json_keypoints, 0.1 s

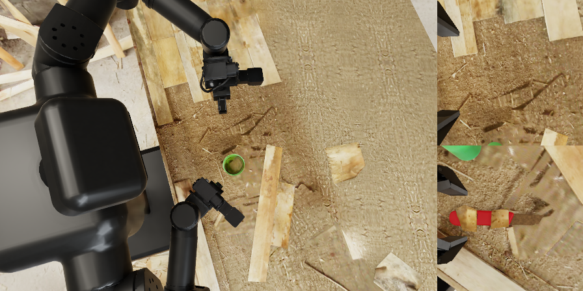R 196 -84 49, 0 0 -100, -85 -53 0, 61. L 324 227 149, 0 0 -100, -17 -98 0, 100. Camera 218 -114 1064, 6 19 -98, 96 -28 0
{"right": {"points": [196.0, -83.8, 169.3, 230.6, -62.3, 49.3, 161.5, -105.1, 49.3]}, "left": {"points": [323.6, 227.4, 268.5, 313.5, 167.9, 148.7, 334.3, 286.1, 148.4]}}

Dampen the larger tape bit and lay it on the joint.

{"right": {"points": [195.7, -82.9, 166.1, 230.5, -62.2, 46.1, 161.2, -103.3, 46.0]}, "left": {"points": [323.4, 227.2, 268.6, 313.5, 167.9, 148.6, 334.3, 286.0, 148.5]}}
